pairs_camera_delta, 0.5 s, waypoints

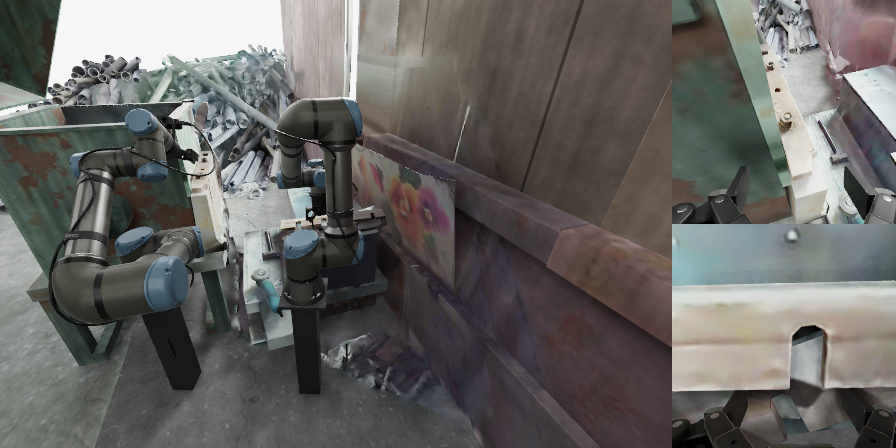R -65 12 1458, 9 91 40, 99 -13 8, 88. L -583 -239 1135, -12 13 98, 99 6 11, 87. Camera 742, 0 -88 -48

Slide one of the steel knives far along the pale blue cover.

R: position x=-12 y=-12 z=+20 rotation rx=-3.1 ry=+4.6 rz=+0.5
